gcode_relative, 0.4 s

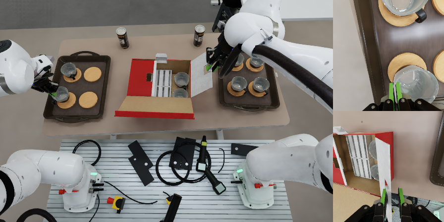R 382 -211 221, -8 35 -93, -8 -93 -35, 25. L 374 527 80, 1 0 -100, -5 -100 0, 6. Camera -151 -9 959, 42 0 -91, -4 -100 -1

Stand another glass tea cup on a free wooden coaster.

T1 G91 G1 X0.0 Y0.0 Z0.0 A0.0 B0.0 C0.0 S24.2
T2 G91 G1 X0.9 Y-0.4 Z-15.3 A0.1 B0.2 C0.1 S0.0
